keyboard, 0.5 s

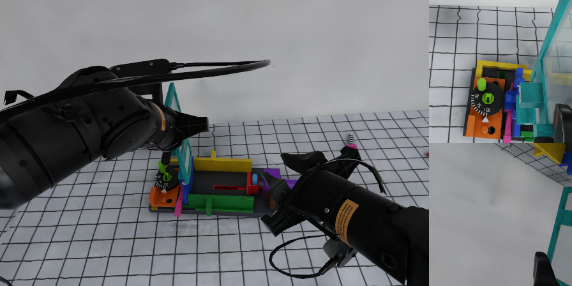R 83 312 237, -38 47 80, -79 28 -54, 33. L -84 314 325, 7 75 65, 100 -10 0, 7. Camera 577, -3 72 69, 100 4 0

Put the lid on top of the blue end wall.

R> a3 f4 s2 k2 j1 L> r2 w2 i1 e1 j1 x7
